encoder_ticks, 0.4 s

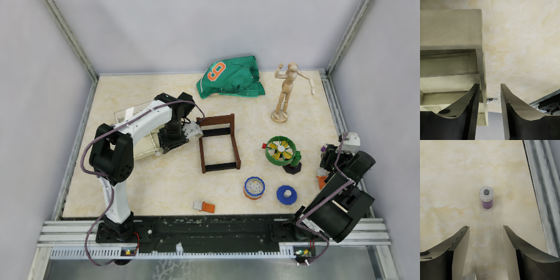R joints -46 73 17 26 -34 -18, 273 -458 56, 89 -11 -44, -13 -99 -2, 39. L joints -31 112 90 -72 -5 37, 296 174 84, -3 12 -99, -93 -38 -1, 24. Camera -165 -23 952, 50 2 -87, 0 -100 -3
1529,2882,2238,2338,1656,1848,39,1701,3321,3070,1225,1988,2466,24

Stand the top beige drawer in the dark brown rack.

1529,2882,2238,2338,1656,1848,40,1705,3314,3074,1234,1989,2470,25
